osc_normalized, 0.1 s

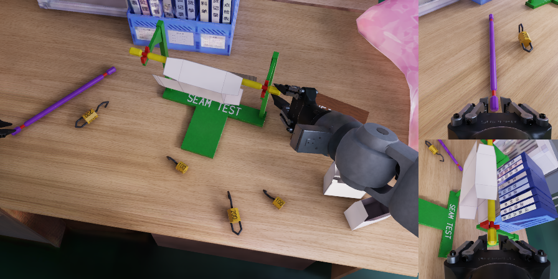R 574 -39 315, 63 52 -57, 70 -7 71, 18. L 475 615 35, 53 -45 -72, -64 -76 0, 22. Camera 92 -6 1163, 38 8 -92, 21 -98 0

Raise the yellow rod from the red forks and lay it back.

[0.000, 0.000, 0.000, 0.000, 0.000, 0.000, 0.13, 0.000, 0.000, 0.000, 0.000, 0.000, 0.000, 0.57]
